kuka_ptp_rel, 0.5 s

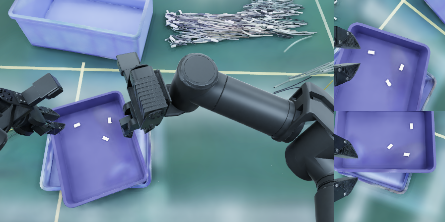R joints -73 -23 74 -94 -159 41 -86, 403 32 222, 6 15 -99, 32 -94 -12, 37. L joints -44 61 -44 -126 23 83 -43, 445 273 180, 27 -20 -94, -82 -56 -12, 29. Camera 160 -8 872, 42 -5 -91, -3 -100 4

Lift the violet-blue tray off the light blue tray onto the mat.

R: PTP_REL {A1 -5.87, A2 -1.38, A3 7.14, A4 -0.91, A5 -1.66, A6 -2.49, A7 6.25}
R: GRIP(36.2)
L: PTP_REL {A1 -18.50, A2 1.14, A3 -24.14, A4 1.41, A5 -8.85, A6 -1.18, A7 -14.92}
L: GRIP(27.8)
